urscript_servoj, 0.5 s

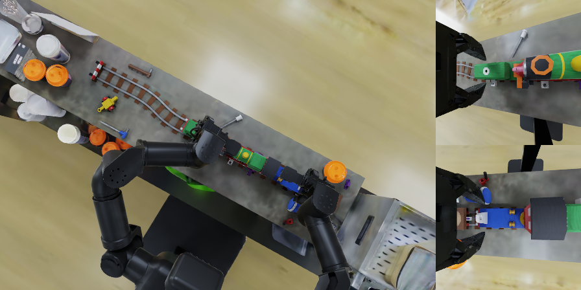R joints -125 -33 132 -94 -46 37 59, 513 -214 70, 0 0 -100, 100 7 0, 81. L joints 54 147 54 -105 29 60 -73, 481 249 103, -1 26 -96, -100 -1 1, 68. Camera 389 102 1438, 6 4 -100, 52 -85 0
servoj([-2.1732, -0.5826, 2.2955, -1.6367, -0.7998, 0.6511, 1.0308]) # right
rq_move(36) # right
servoj([0.9477, 2.5616, 0.9366, -1.8268, 0.5140, 1.0522, -1.2678]) # left
rq_move(73) # left

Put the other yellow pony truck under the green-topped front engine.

rq_move(34) # right
servoj([0.7613, 2.3226, 0.7777, -1.9033, 0.3329, 0.6360, -1.3717]) # left
rq_move(74) # left
